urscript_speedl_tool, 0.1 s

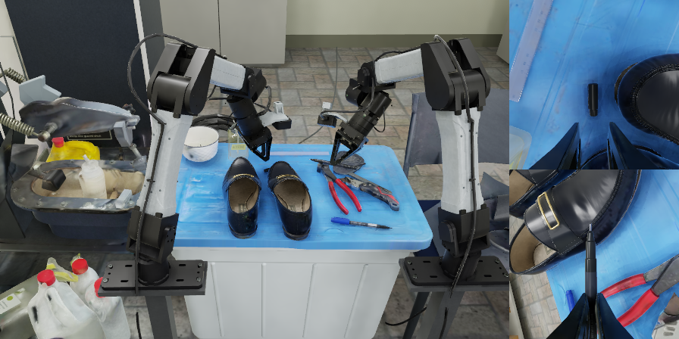R 202 604 910, -56 77 -32, 35 57 74, 9. L 26 641 994, 35 93 8, 37 -6 -93, 25. Camera 702, 0 57 82, 100 0 0

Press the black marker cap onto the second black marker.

speedl(in_tool([0.000, 0.000, 0.000, 0.02, -0.02, 0.01]), a=5) # right
rq_move(255) # right
speedl(in_tool([0.000, 0.000, 0.000, 0.00, 0.00, 0.00]), a=5) # left
rq_move(193) # left
